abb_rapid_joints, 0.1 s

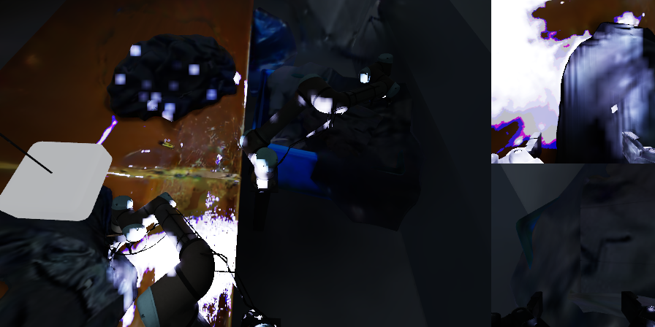R joints -59 -35 42 -103 -109 -27, -714 -872 124, -26 22 -94, 80 -50 -34, 87. L joints 44 -50 76 -105 -59 -22, 666 85 66, 25 48 -84, 38 75 55, 88. Camera 72 310 1261, 3 -53 -85, -100 -5 0
T_ROB_R: MoveAbsJ [-58.5,-35.2,41.8,-103.3,-108.8,-27.1], vmax, fine, tool0;
T_ROB_R: g_MoveTo 87.4;
T_ROB_L: MoveAbsJ [44.4,-49.6,76.4,-105.3,-59.1,-21.7], vmax, fine, tool0;
T_ROB_L: g_MoveTo 87.6;

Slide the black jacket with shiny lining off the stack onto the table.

T_ROB_R: MoveAbsJ [-56.1,-46.2,47.9,-96.0,-103.2,-23.8], vmax, fine, tool0;
T_ROB_R: g_MoveTo 87.6;
T_ROB_L: MoveAbsJ [44.7,-49.3,76.8,-106.0,-59.0,-21.4], vmax, fine, tool0;
